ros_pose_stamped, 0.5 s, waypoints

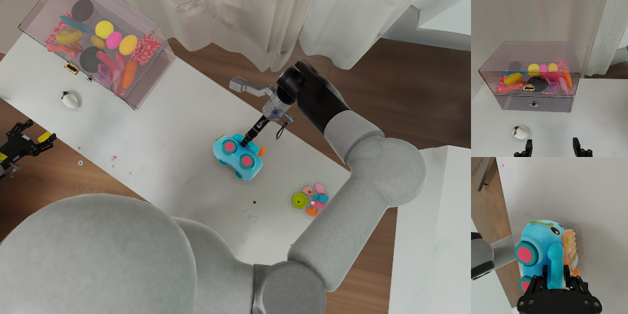R 331 -137 123, -49 40 -77, 63 -45 -63, 27. L 265 427 256, 75 -32 -57, -40 -92 0, 69. Camera 167 -120 1123, 11 1 -99, 12 -99 0
right_pose: {position: {x: 0.3307, y: -0.1371, z: 0.1234}, orientation: {x: -0.841, y: -0.424, z: 0.137, w: 0.307}}
right_gripper: {position: 0.0272}
left_pose: {position: {x: 0.2653, y: 0.4271, z: 0.2565}, orientation: {x: 0.869, y: -0.180, z: 0.452, w: 0.093}}
left_gripper: {position: 0.0694}

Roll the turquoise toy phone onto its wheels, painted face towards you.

right_pose: {position: {x: 0.3317, y: -0.1342, z: 0.1348}, orientation: {x: -0.840, y: -0.423, z: 0.136, w: 0.312}}
right_gripper: {position: 0.0000}
